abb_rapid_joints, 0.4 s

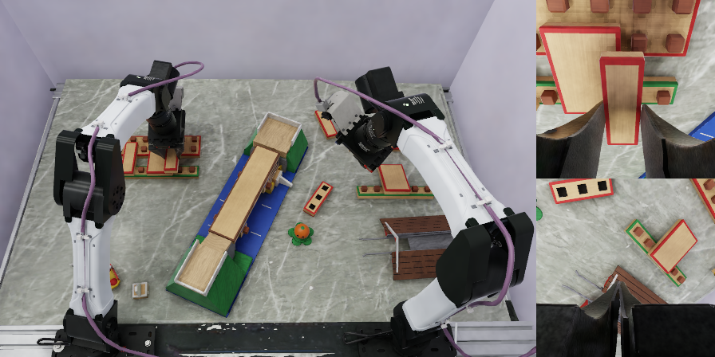R joints 16 89 85 -65 -2 -32, 324 -224 202, 36 14 -92, 72 -67 18, 0. L joints -13 127 106 -58 -1 -13, 446 207 63, 23 -4 -97, 1 -100 4, 31. Camera -189 9 974, 52 -4 -85, -2 -100 3
T_ROB_R: MoveAbsJ [15.8,89.4,85.4,-64.6,-2.0,-32.4], vmax, fine, tool0;
T_ROB_R: g_MoveTo 0.0;
T_ROB_L: MoveAbsJ [-13.5,127.2,106.2,-57.9,-0.7,-12.8], vmax, fine, tool0;
T_ROB_L: g_MoveTo 31.4;

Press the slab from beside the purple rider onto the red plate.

T_ROB_L: MoveAbsJ [-17.6,130.3,111.9,-58.9,-3.4,-17.0], vmax, fine, tool0;
T_ROB_L: g_MoveTo 0.0;
